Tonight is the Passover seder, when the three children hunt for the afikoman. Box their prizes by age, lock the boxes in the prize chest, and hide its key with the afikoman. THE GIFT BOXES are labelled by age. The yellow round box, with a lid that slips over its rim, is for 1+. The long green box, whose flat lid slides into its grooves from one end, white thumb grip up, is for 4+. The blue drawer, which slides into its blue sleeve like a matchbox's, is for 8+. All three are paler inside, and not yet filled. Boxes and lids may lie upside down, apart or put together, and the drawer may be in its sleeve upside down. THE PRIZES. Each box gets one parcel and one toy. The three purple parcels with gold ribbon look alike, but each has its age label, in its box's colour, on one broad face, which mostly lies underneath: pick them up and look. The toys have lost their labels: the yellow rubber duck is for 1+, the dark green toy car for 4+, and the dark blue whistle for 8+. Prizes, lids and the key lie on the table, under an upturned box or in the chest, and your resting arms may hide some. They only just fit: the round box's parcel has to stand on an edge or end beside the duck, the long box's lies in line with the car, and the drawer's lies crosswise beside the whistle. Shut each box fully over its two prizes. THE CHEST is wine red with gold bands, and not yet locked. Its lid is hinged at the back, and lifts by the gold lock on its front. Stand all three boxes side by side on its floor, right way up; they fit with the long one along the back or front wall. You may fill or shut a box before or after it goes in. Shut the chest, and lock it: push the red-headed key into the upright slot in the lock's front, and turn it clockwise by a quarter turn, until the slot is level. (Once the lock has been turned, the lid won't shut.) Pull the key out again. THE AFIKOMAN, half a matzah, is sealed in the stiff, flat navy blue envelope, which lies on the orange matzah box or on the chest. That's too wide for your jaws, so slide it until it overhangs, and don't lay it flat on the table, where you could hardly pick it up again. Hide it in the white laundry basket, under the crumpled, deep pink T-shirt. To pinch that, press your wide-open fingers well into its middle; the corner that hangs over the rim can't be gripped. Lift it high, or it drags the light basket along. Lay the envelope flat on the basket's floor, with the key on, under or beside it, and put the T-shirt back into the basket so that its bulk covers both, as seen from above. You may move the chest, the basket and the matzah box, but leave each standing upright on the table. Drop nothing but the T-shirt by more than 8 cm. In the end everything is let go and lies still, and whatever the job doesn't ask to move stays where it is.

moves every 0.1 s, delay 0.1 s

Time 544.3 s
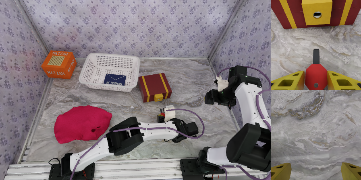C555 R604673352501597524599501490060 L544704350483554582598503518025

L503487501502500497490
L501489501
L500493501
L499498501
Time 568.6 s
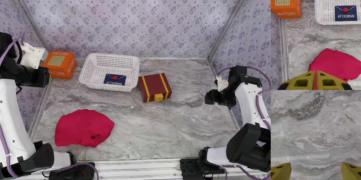C555 R604673352501597524599501490060 L421619345502583556599504490000

L499500503
L499501502
L499501502
hold
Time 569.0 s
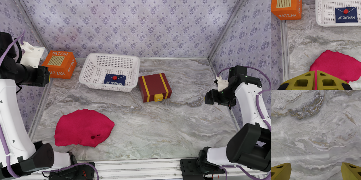C555 R604673352501597524599501490060 L420618346502582557599505490000

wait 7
L500512503500501501540
L500523506501503502540
L502541504499504502540
L504547500500505502540
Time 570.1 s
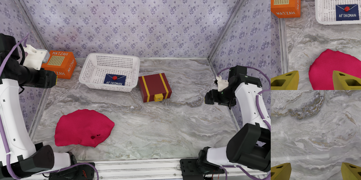C555 R604673352501597524599501490060 L420625347503584554599504489043

L506552499500506503540
L506555499500507503525
L507558501499508503509
L508559502499508503500
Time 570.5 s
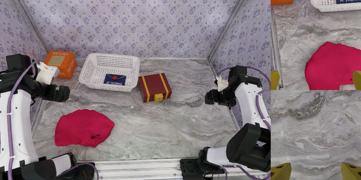C555 R604673352501597524599501490060 L421645345505588548599503485090

L509560502499508502500
L508560502499508502500
L508560501499508502500
L509561500498508502500
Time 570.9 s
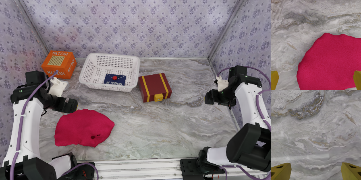C555 R604673352501597524599501490060 L423668343508591540598501479091

L509553499498507502500
L507545499498506502500
L505533500499504502500
L503527499499503501500
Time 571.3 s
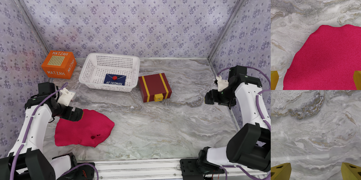C555 R604673352501597524599501490060 L425683342510593536596500473091

L503522499
L503522498
L503523497
L504524496
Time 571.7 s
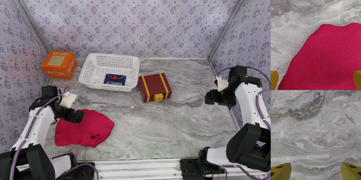C555 R604673352501597524599501490060 L425690343510592537596500472091

L504524494497501500500
L505524491496501500500
L505518491496501500500
L505514491496501500500
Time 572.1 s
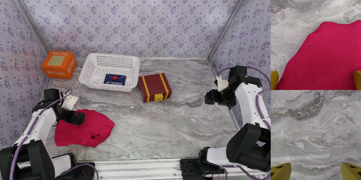C555 R604673352501597524599501490060 L425695343510592537596501472091

L505512491495501500500
L505512490495501500500
L505512490495501500500
L505511490495501500500
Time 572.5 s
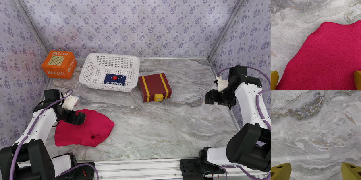C555 R604673352501597524599501490060 L425695343510592538596501472091

L504511489495501500500
L503510489495500500500
L502509489494500500500
L502508489495500500500
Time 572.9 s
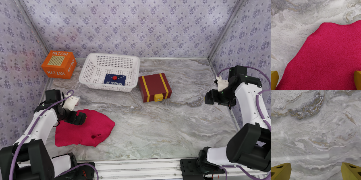C555 R604673352501597524599501490060 L425696344510592539596501471091

L501507489495500500500
L501506490495500500500
L501506490495499500500
L501505490495499500500
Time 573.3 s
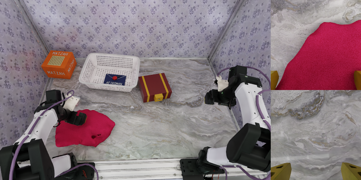C555 R604673352501597524599501490060 L426697344511592538596501470091

L501505490495499500500
L500504491495499500500
L500504491496499500500
L500504492496499500500
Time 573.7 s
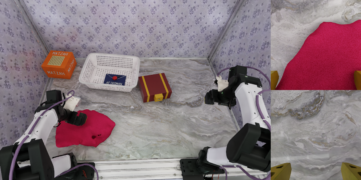C555 R604673352501597524599501490060 L426697343511592538596501470091

L500504493496500500500
L499503493496500500500
L499503493496500500500
L499503493497500500500
L499503493497500500500
L499503493497500500500
L499503493497500500500
L499503493497500500500
L499503493497500500500
L499503493497500500500
L499506495
L499509496
L499512495
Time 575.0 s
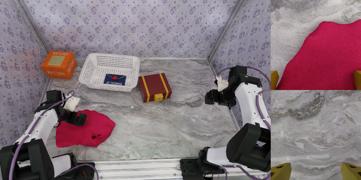C555 R604673352501597524599501490060 L426697343511592537596500471091

L499515493
L499514493
L499512494
L499511495
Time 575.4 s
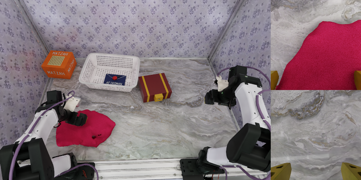C555 R604673352501597524599501490060 L426698343511592537596500471091

L498511495
L498510495
L498510495
L498510495
L498510495
L498510495
L498510495
L498510495
L498510495
L498510495
L498510495
L498510495
L498510495
L498510495
L498510495
L498510495
L498510495
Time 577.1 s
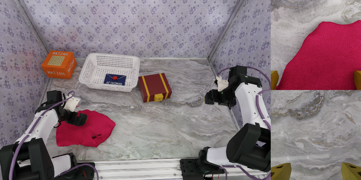C555 R604673352501597524599501490060 L426698343512592538596500471091

L498510495
L498510495
L498510495
L498510495
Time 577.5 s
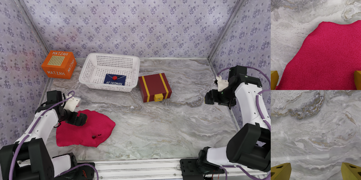C555 R604673352501597524599501490060 L426698343512592538596500471091

L498510495
L498510495
L498510495
L498510495
L498510495
L498510495
L498510495
L498510495
L498510495
L498510495
L498510495
L498510495
L498510495
L498510495
L498511495
L498513495
L498513495498500501460
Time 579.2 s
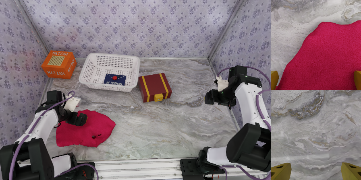C555 R604673352501597524599501490060 L426698343512592538596500471091

L498512495498500501460
L496512494497499502460
L497512490495499501460
L497514489494499501460
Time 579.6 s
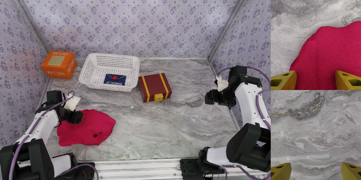C555 R604673352501597524599501490060 L426697345511590542595502470037

L500517485492500500473
L500518483491500500479
L500518483491500499480
L500518483491500500480
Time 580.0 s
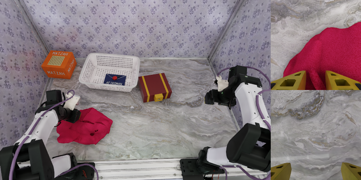C555 R604673352501597524599501490060 L426696346510590543596503471022

L500518483491500500490
L500518483491500499490
L500518483491500500490
L500518483491500500490
L500518483491500499490
L500518483491500499490
L500518483491500500490
L500518483491500500490
L500518483491500500490
L500518483491500499490
L500518483491500499490
L500518483491500500490
L500518483491500500490
L500518483491500500490
L500518483491500499490
L500518483491500499490
L500518483491500499490
L500518483491500500490
L500518483491500500490
L500518483491500499490
L500518483491500499490
L500518483491500500490
L500500500500500500490
hold
L500502498
L500505497
L500505497
L500505497
L500505497
L500505497
L500505497
L501498493496500499490
L502490490494500499490
L502481486492500499490
L502474484492500499483
L501461483492499499486
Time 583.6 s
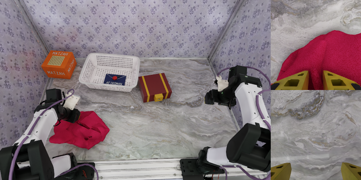C555 R604673352501597524599501490060 L427695344512592538595500470014

L500448484493499499489
L498434491497499500493
L497425497501500501493
L497421505506500501493
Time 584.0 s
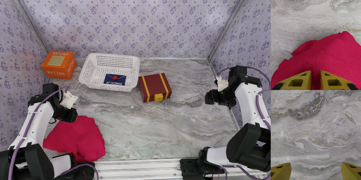C555 R604673352501597524599501490060 L428684337513596523596494471009

L496422507507500501493
L496424510508500501493
L496426511509500501493
L496427513511500501493
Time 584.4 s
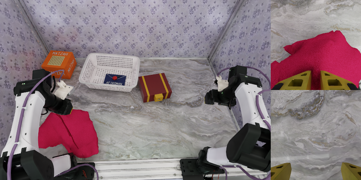C555 R604673352501597524599501490060 L428666336513597521596493471009

L496427514513501501493
L496425516520501502493
L496424518527501502493
L497422516533501503493
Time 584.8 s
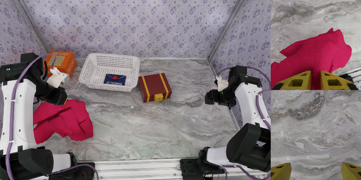C555 R604673352501597524599501490060 L427646339512596526596496471009

L497419516537501503493
L499423513537501502493
L499426510536501502493
L501439509531502502493
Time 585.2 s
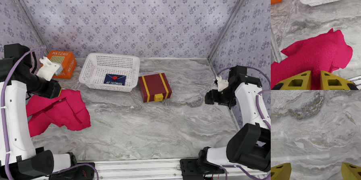C555 R604673352501597524599501490060 L425634341509591540596503472009

L502450510526503502493
L502459511522503501493
L502461512522503501493
L501460512522503502493
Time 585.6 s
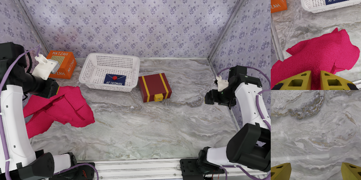C555 R604673352501597524599501490060 L426628340508588547596506473009

L501460512522502502493
L501463512521502502493
L501470512518502502493
L499480513513501502493
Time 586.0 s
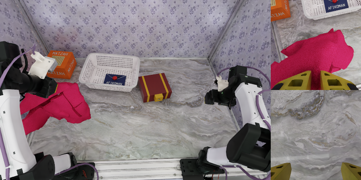C555 R604673352501597524599501490060 L426624339508584554596508473009

L497489515508501502493
L496494514505500501493
L496496511503500501493
L496498508
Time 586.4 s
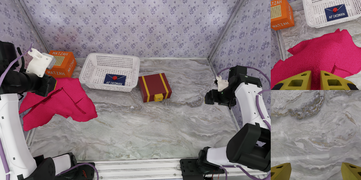C555 R604673352501597524599501490060 L427619341508578562595512472009

L497500506
L498502503
L500502500
hold
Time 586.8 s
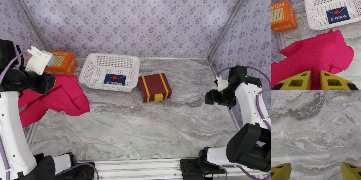C555 R604673352501597524599501490060 L426618343508577563595513472009

L500501498
L500501498
hold
hold
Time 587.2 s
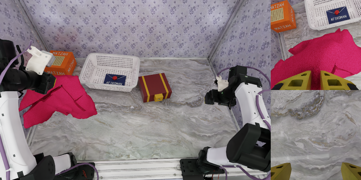C555 R604673352501597524599501490060 L426618343508577563595513472009

hold
hold
hold
hold
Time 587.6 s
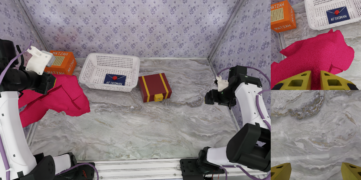C555 R604673352501597524599501490060 L426618343508577563595513472009

hold
hold
hold
hold
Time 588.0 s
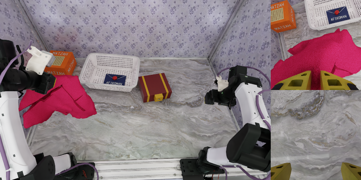C555 R604673352501597524599501490060 L426618343508577563595513472009

hold
hold
hold
hold
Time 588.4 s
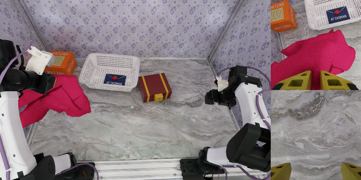C555 R604673352501597524599501490060 L426618343508578563595513472009

hold
hold
hold
hold
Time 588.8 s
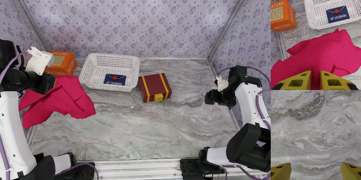C555 R604673352501597524599501490060 L426619343508578562595512472009

hold
hold
hold
hold
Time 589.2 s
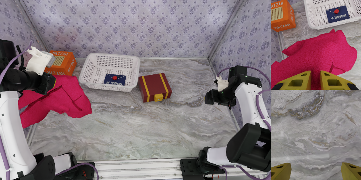C555 R604673352501597524599501490060 L426619343508578562595512472009

hold
hold
hold
hold
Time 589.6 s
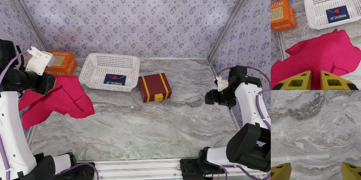C555 R604673352501597524599501490060 L426619343508578562595512472009

hold
hold
hold
hold
